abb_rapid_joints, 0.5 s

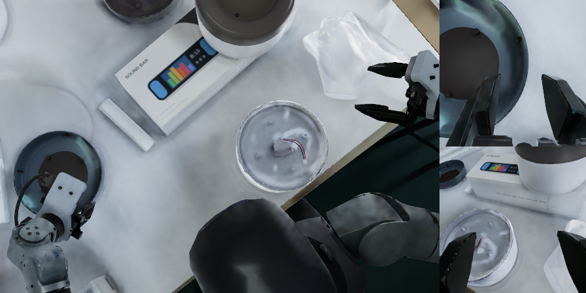R joints 40 -46 -61 -15 54 26 75, 148 -303 228, 72 54 -43, 51 -84 -19, 67. L joints -38 66 -26 3 -19 36 -59, 291 202 73, 23 -45 -86, -89 -46 0, 36. Camera 109 17 987, 13 -9 -99, -57 -82 0
T_ROB_R: MoveAbsJ [39.8,-46.2,-61.0,-15.3,53.9,26.3,74.7], vmax, fine, tool0;
T_ROB_R: g_MoveTo 67.4;
T_ROB_L: MoveAbsJ [-37.7,66.1,-25.8,3.2,-18.5,36.2,-59.4], vmax, fine, tool0;
T_ROB_L: g_MoveTo 36.0;

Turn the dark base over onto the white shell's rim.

T_ROB_R: g_MoveTo 66.1;
T_ROB_L: MoveAbsJ [-39.6,59.2,-29.8,10.3,-14.6,33.0,-57.4], vmax, fine, tool0;
T_ROB_L: g_MoveTo 34.9;
